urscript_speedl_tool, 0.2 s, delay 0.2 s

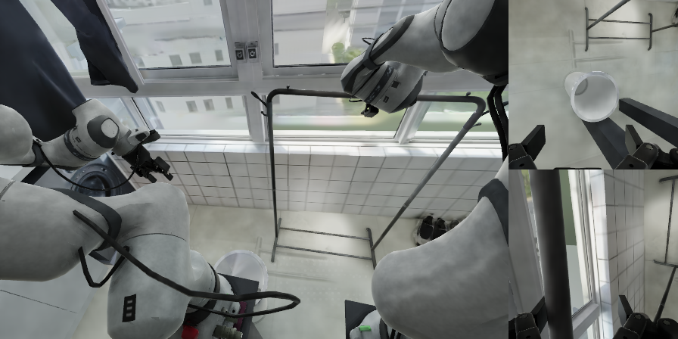R 367 522 770, 0 81 59, -21 57 -79, 75. L -419 645 562, 33 94 -8, 92 -34 -21, 88. Camera 1809, -8 74 67, 99 10 0

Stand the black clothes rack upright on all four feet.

speedl(in_tool([-0.001, -0.003, -0.117, 0.01, -0.01, 0.01]), a=5) # right
rq_move(0) # right
speedl(in_tool([0.000, 0.000, 0.000, 0.00, 0.00, 0.00]), a=5) # left
rq_move(1) # left
